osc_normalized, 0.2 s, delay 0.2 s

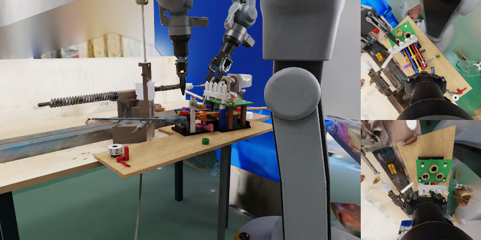R 313 -89 178, 29 41 -86, -82 58 0, 48. L 349 76 164, -1 -10 -99, -44 89 -9, 0. Camera -71 926 307, 44 -86 -25, -89 -45 0

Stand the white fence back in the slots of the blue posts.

[0.000, 0.007, -0.058, 0.012, -0.029, 0.000, 0.96, 0.000, 0.000, 0.000, 0.000, 0.000, 0.000, 1.00]
